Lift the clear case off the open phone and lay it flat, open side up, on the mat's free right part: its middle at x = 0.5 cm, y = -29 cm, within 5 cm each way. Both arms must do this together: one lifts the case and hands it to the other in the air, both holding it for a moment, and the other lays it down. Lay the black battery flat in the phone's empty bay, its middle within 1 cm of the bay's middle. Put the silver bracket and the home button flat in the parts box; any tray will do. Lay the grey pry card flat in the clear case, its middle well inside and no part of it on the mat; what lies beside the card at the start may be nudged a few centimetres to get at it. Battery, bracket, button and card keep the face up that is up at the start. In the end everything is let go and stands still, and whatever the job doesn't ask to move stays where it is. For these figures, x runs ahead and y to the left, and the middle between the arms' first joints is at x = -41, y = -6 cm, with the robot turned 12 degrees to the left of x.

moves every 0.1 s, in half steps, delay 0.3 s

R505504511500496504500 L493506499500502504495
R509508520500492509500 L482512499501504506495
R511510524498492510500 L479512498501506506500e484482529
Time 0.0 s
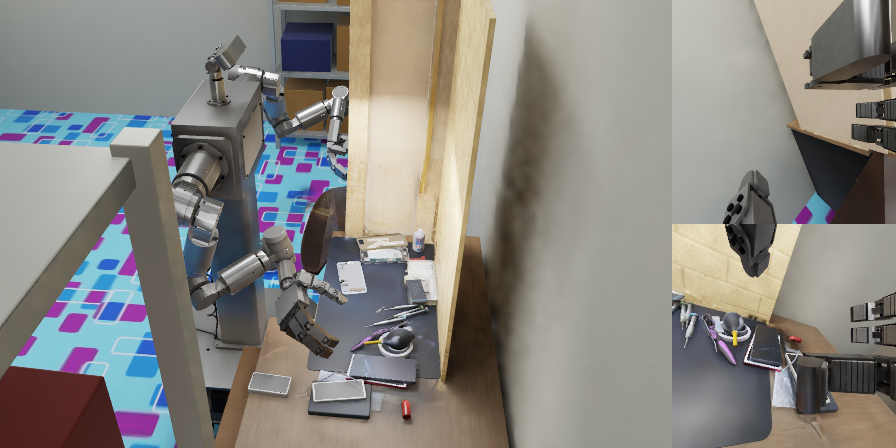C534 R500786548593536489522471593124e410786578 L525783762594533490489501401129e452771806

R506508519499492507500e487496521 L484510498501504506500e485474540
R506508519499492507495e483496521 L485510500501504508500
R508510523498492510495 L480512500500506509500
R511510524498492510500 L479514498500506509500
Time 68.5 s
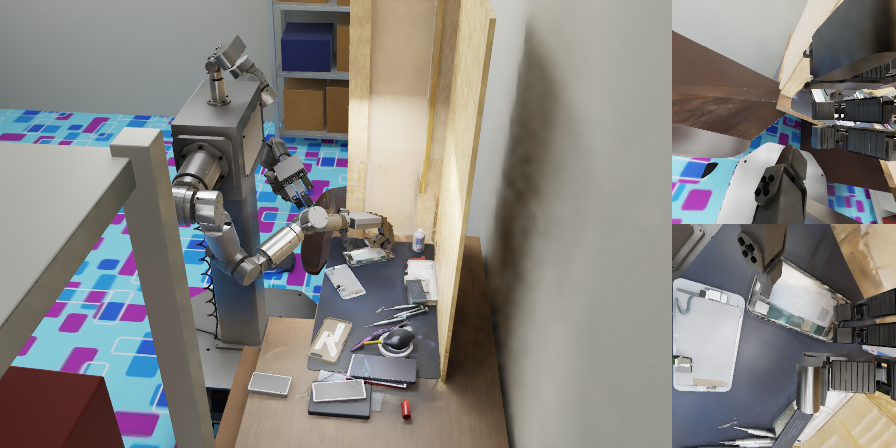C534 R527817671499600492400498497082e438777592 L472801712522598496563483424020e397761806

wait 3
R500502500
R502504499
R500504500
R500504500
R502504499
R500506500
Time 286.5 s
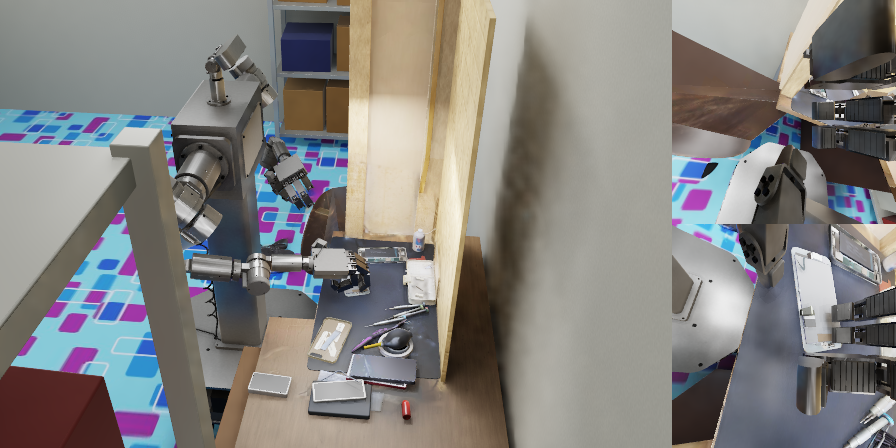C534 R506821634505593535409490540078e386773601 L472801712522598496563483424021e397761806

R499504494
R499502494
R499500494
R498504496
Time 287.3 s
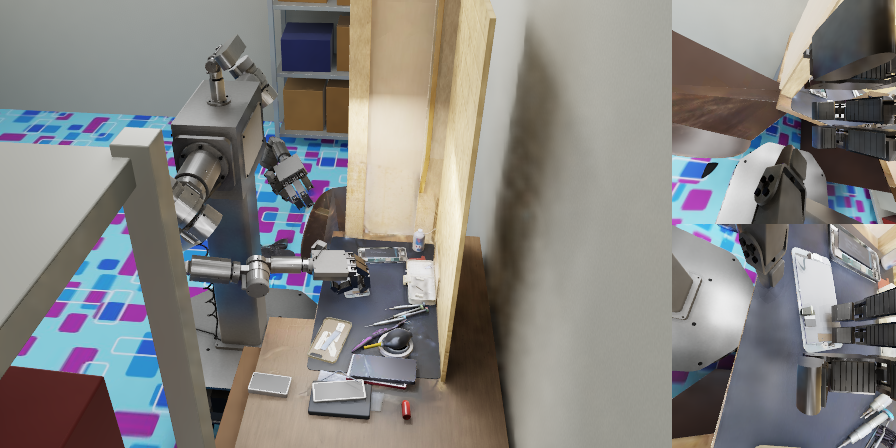C534 R506821633506593536409490541078e386774600 L472801712522598496563483424021e397761806

R498502495
R499502494
R498502496
hold
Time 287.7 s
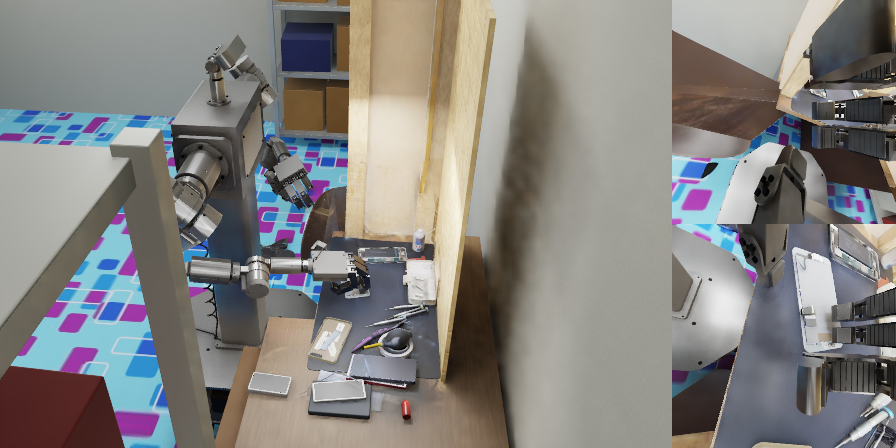C534 R506821632506593536409490540079e386774599 L472801712522598496563483424021e397761806

hold
hold
hold
R500500500
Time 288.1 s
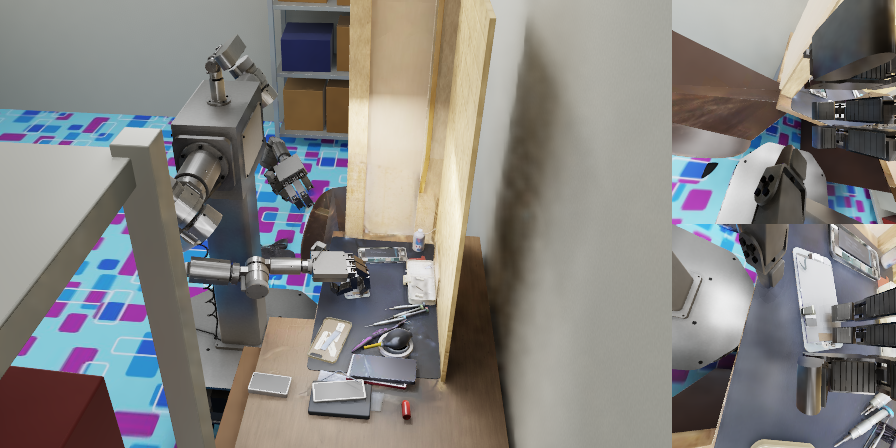C534 R506821631506593536409490541079e386774599 L472801712522598496563483424021e397761806

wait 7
R499502503
R500502509
R500500509
R497500508
R497500508
R497502508
R497502508
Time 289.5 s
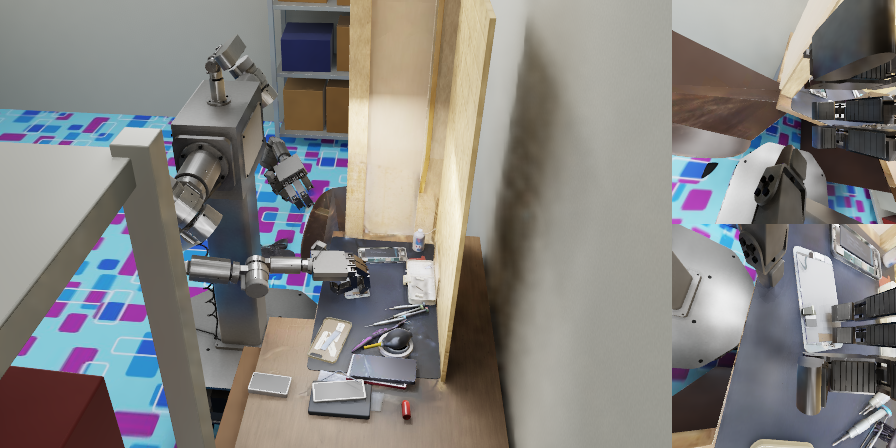C534 R506822632506594534409491541079e386774600 L472801712522598496563483424021e397761806

R498500505
R498500505
R497502508
R497502508
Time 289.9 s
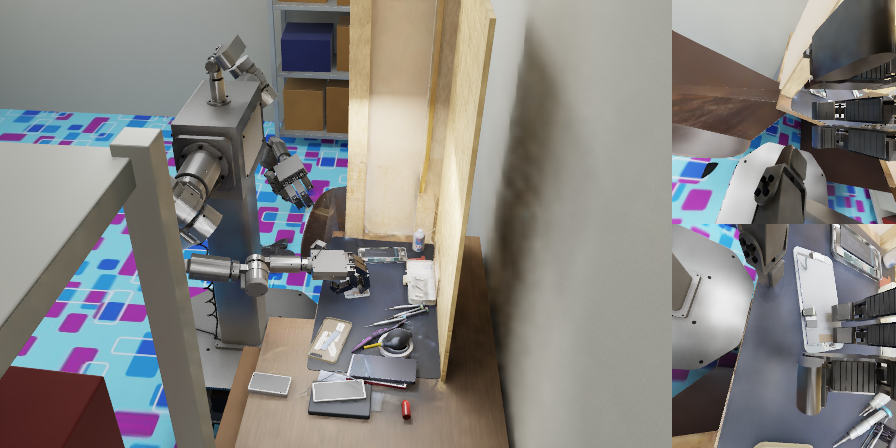C534 R506822633507594534409491541079e386773601 L472801712522598496563483424021e397761806

R498500505
R498500505
R498502505
R498502505
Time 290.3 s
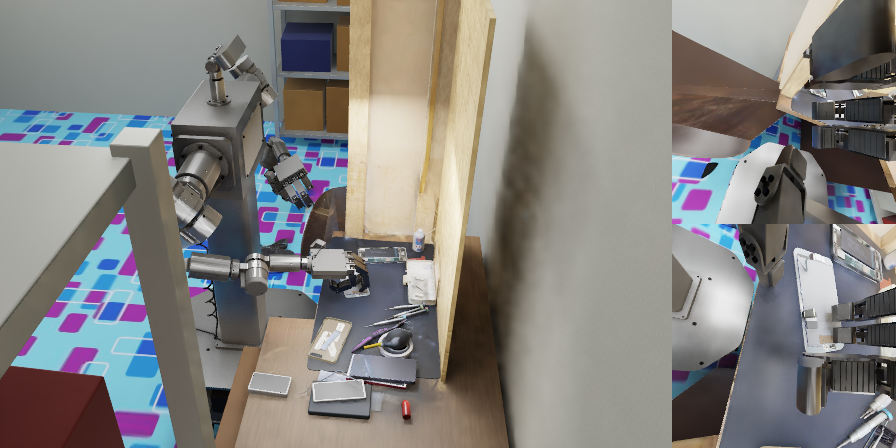C534 R506821634506594534409491541079e386772602 L472801712522598496563483424021e397761806

R498500505
R498500505
R498502505
R498500505
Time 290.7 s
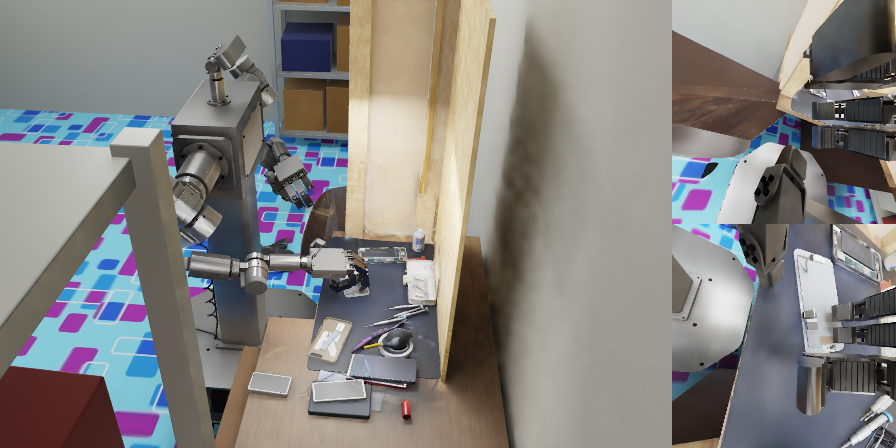C534 R505821635506594534409491541079e385772603 L472801712522598496563483424021e397761806

R498500505
R498502505
R497502503
hold
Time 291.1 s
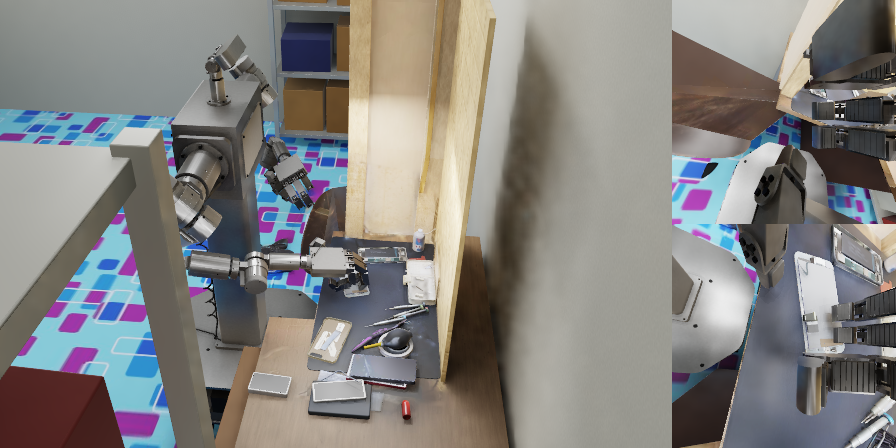C534 R505821636506594534409491541079e385772603 L472801712522598496563483424021e397761806

hold
hold
R501500502
R500500500
R500500500
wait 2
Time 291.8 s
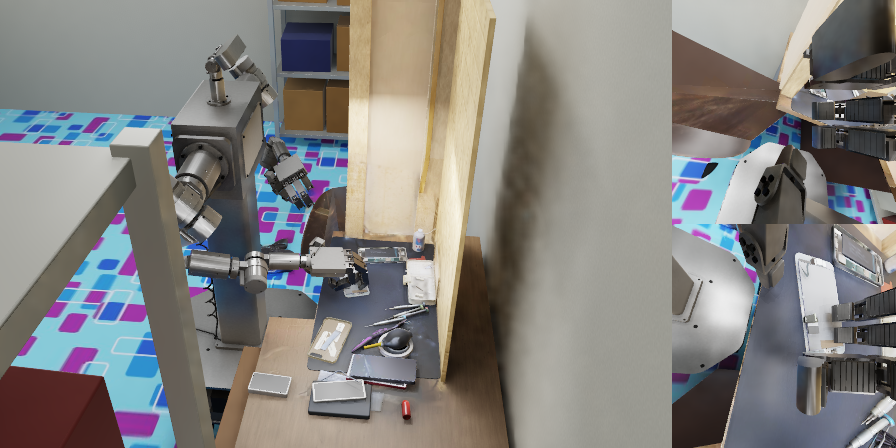C534 R505821636506594534409491541080e385771604 L472801712522598496563483424021e397761806

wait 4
R500500496
R502498490
R502498490
R503498492
R502500490
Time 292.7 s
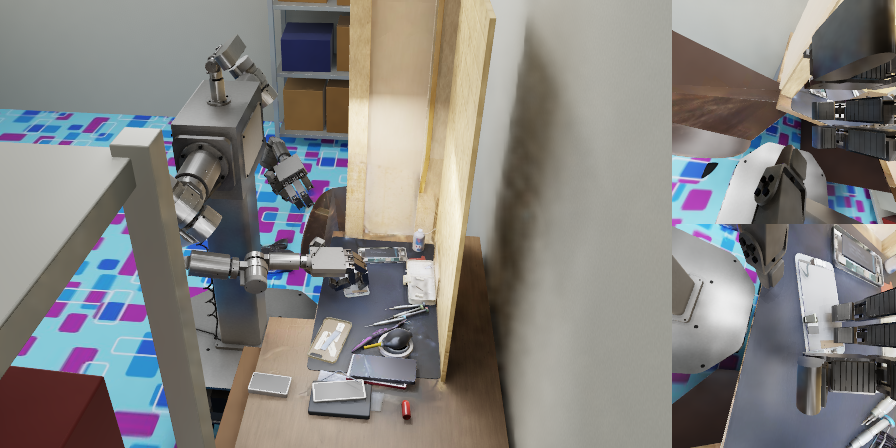C534 R505821636506594534409491541080e385772603 L472801712522598496563483424021e397761806

R502502490
R502500495
R500500496
R499502492
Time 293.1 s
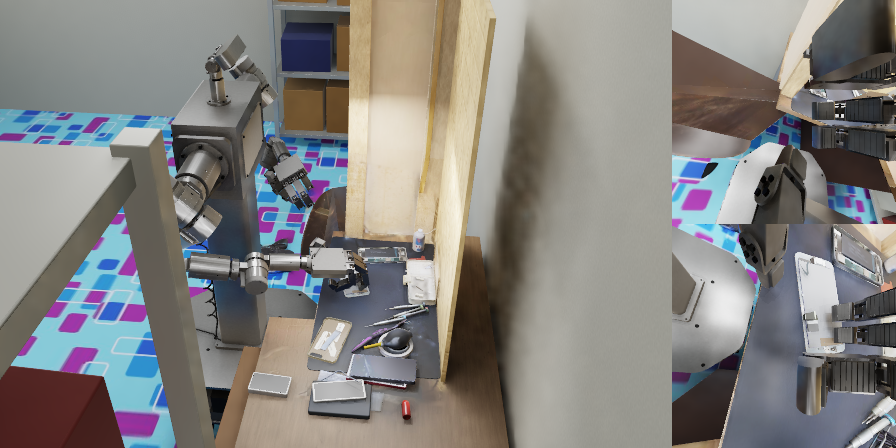C534 R505821635505594535409490540080e385773601 L472801712522598496563483424021e397761806

R500500491
R501500493
hold
R500500496
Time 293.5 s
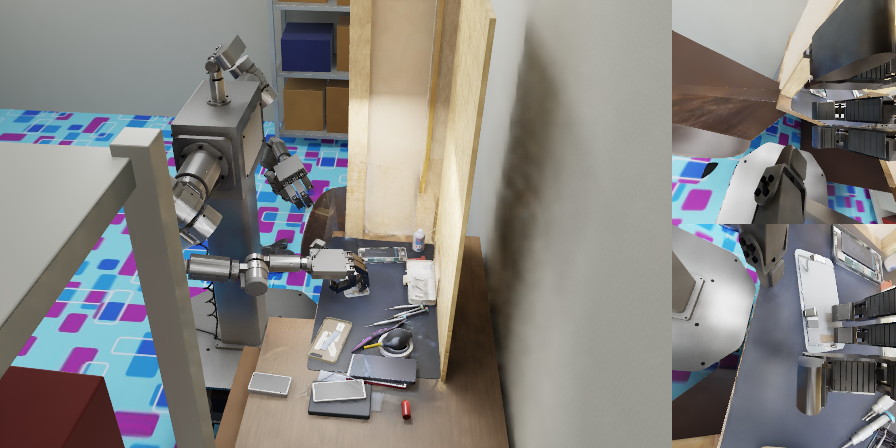C534 R505821633505594535409490540080e385773600 L472801712522598496563483424021e397761806

R500500496
R500502496
R499502494
R499500494
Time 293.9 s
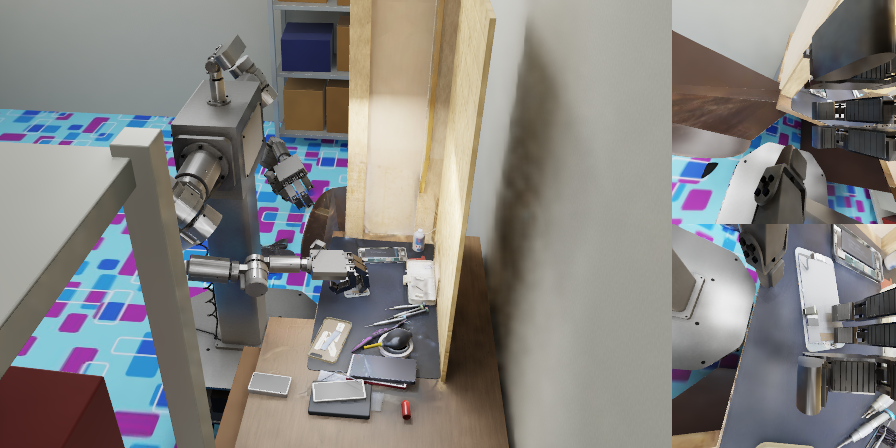C534 R505821633505594535409490540080e385774599 L472801712522598496563483424021e397761806

R500500496
hold
R500500496
R499500494
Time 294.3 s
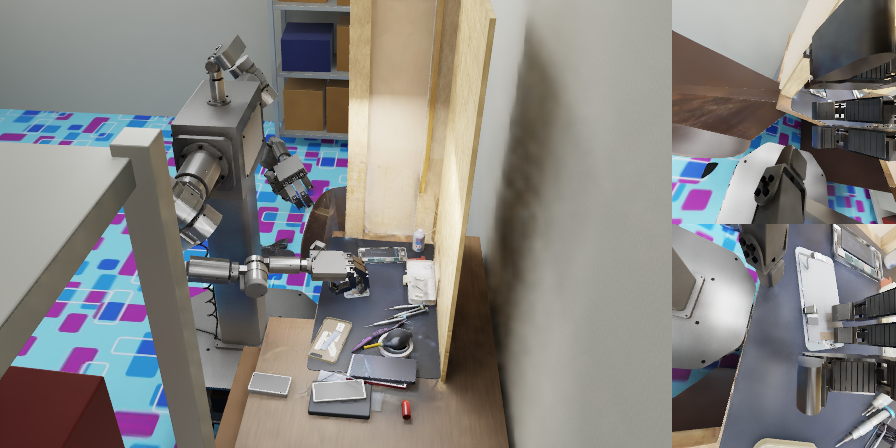C534 R505821632505594535409490540080e385774599 L472801712522598496563483424021e397761806

R500500496
R500502496
R499502494
hold
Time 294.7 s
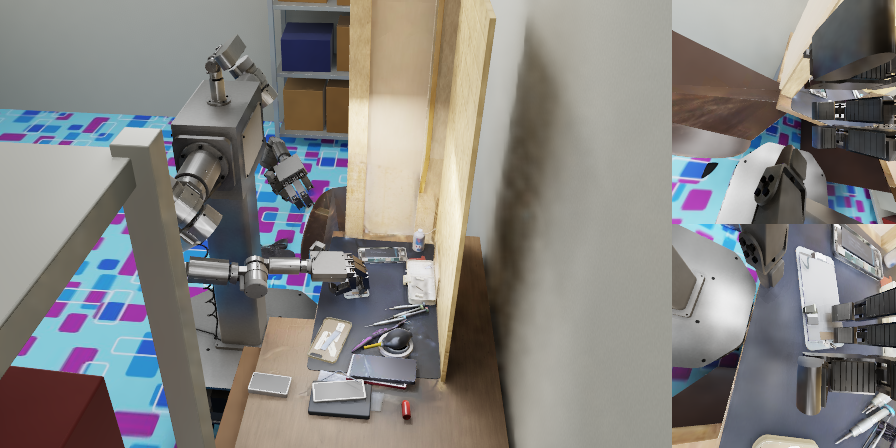C534 R505821631505594535409490540080e385774598 L472801712522598496563483424021e397761806

hold
hold
hold
R500496500504500500500
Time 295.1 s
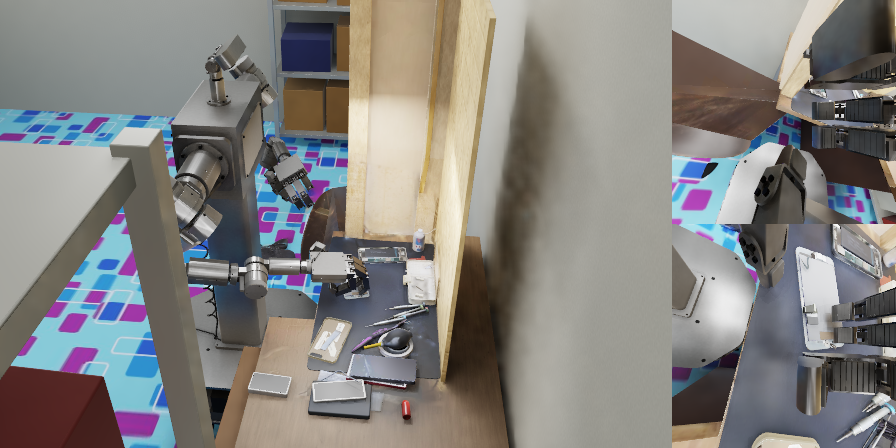C534 R505821630505593535409490540080e385775597 L472801712522598496563483424021e397761806

R502492499510502502500
R501494497512502503500
R501494497516504502500
R501496497509502500500
R500498496503500501500
R500498496504500500500
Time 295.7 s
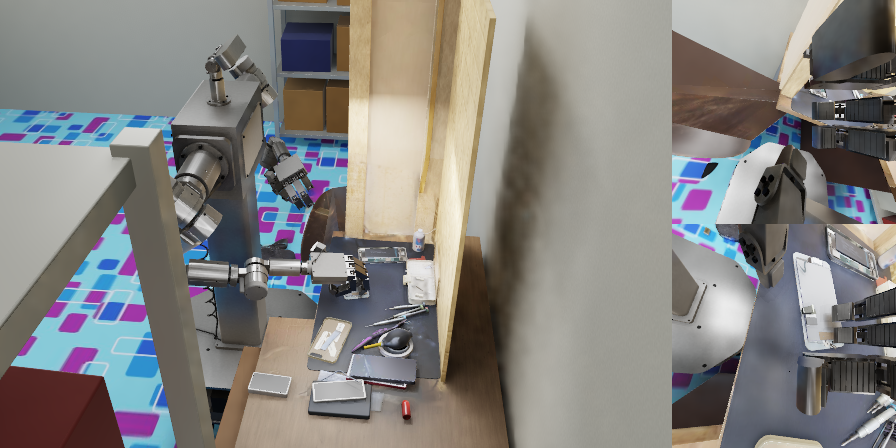C534 R505821630504591540410486540080e385775596 L472801712522598496563483424021e397761806

R500498496
R500500496
R500500496
R498500496
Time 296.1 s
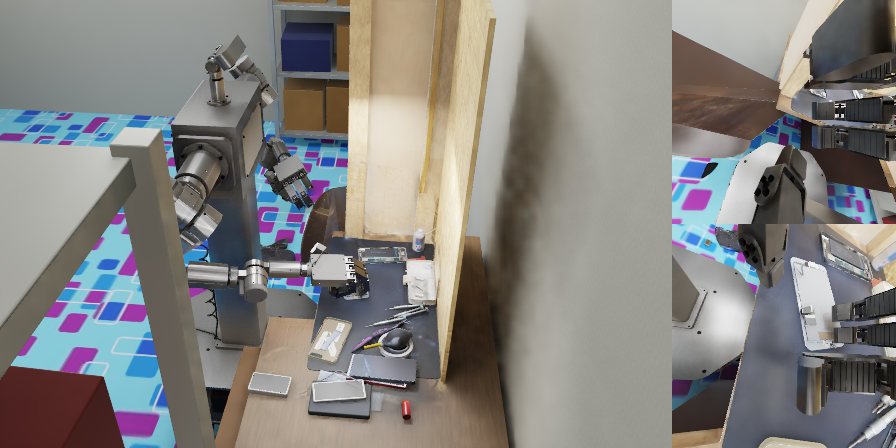C534 R505820629504589545410484540080e385776594 L472801712522598496563483424021e397761806

R498500496e496496506
hold
R500502496
hold
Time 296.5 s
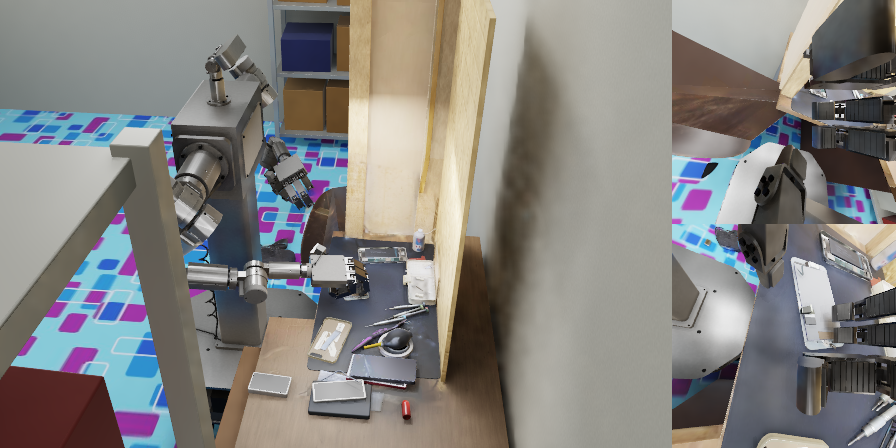C534 R505820628504588546410483540080e384776593 L472801712522598496563483424021e397761806

hold
hold
hold
R501500497
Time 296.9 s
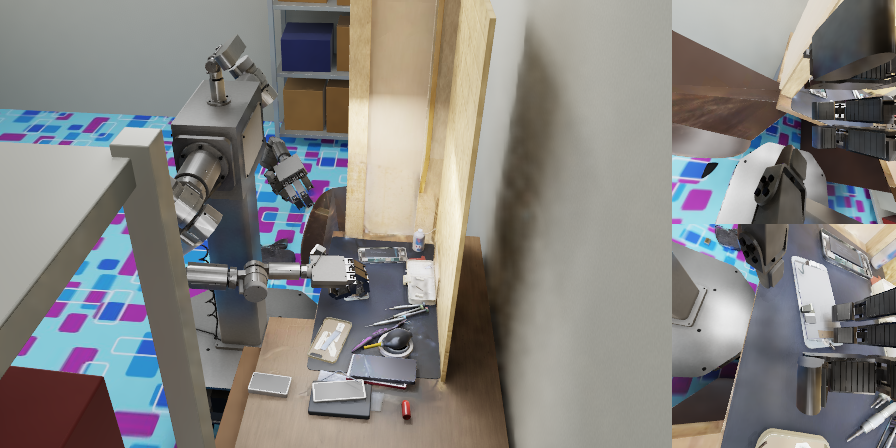C534 R505820627504589545410484540080e384776593 L472801712522598496563483424021e397761806

R502500495501502502500
R502500495
R500500496
R500500496
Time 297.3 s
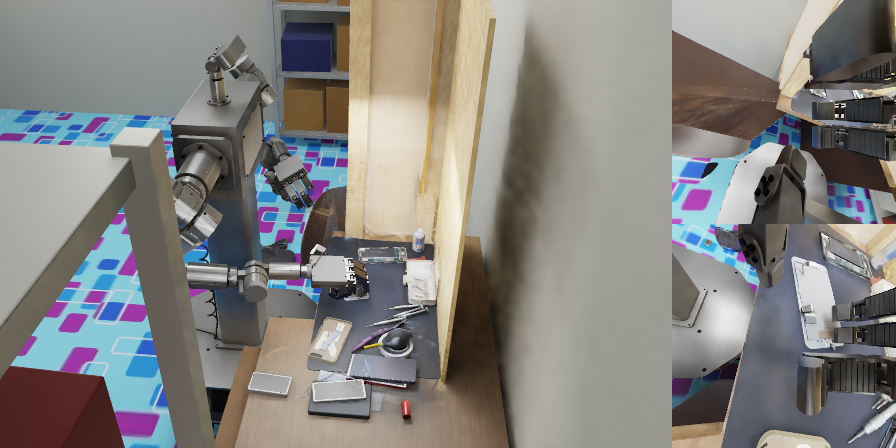C534 R505820627504589546410483540080e384776593 L472801712522598496563483424021e397761806

R500502496
R500502496502502499500
R499500494
R500498496
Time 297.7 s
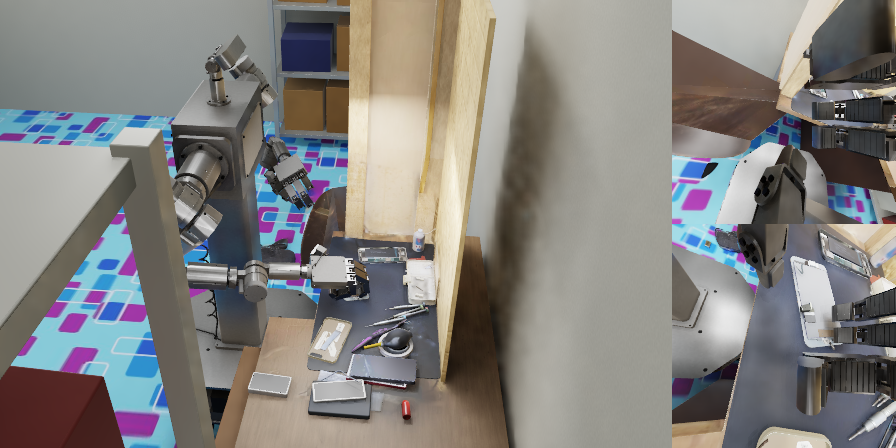C534 R505820627504589546410483541080e384776593 L472801712522598496563483424021e397761806

R498500496
R497502497
R496502495
R498500496
